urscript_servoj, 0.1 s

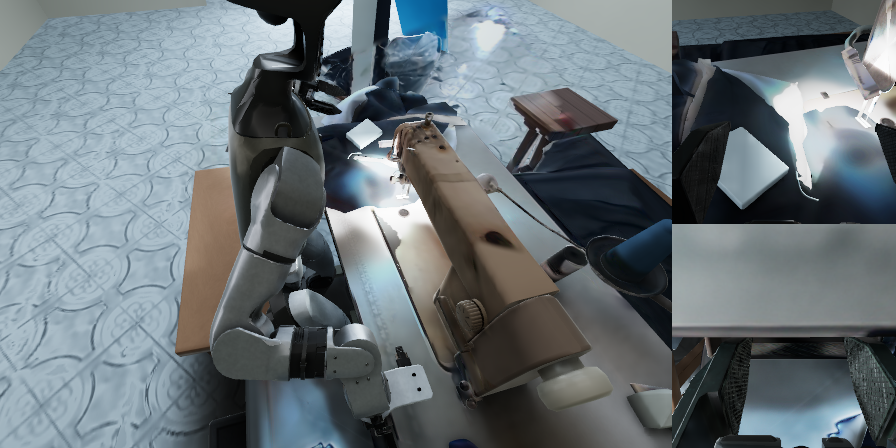R joints 27 -38 -27 -21 4 73 47, 72 -338 -20, 17 1 -99, 0 -100 -1, 49. L joints 15 17 74 -37 -21 44 -83, 166 278 180, 90 -37 -23, -37 -93 4, 82. Camera -14 -414 587, 15 61 -78, 97 -24 0
servoj([0.4692, -0.6700, -0.4741, -0.3620, 0.0709, 1.2664, 0.8179]) # right
rq_move(103) # right
servoj([0.2676, 0.3012, 1.2844, -0.6509, -0.3752, 0.7667, -1.4512]) # left
rq_move(0) # left

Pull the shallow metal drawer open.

servoj([0.5214, -0.6354, -0.4744, -0.3464, 0.0656, 1.1755, 0.8129]) # right
rq_move(105) # right
